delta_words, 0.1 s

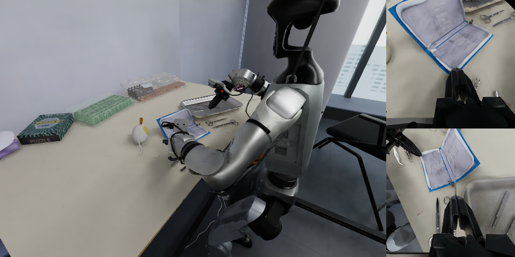R 79 362 765, -65 71 -27, -38 1 93, 1. L -40 430 571, 3 60 80, 100 0 -4, 0. Camera 442, 0 53 85, 100 0 0

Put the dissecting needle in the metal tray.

R right 16 down 4 away 62 cw 14 close 1 L right 1 down 4 near 2 tipnear 1 tipright 1
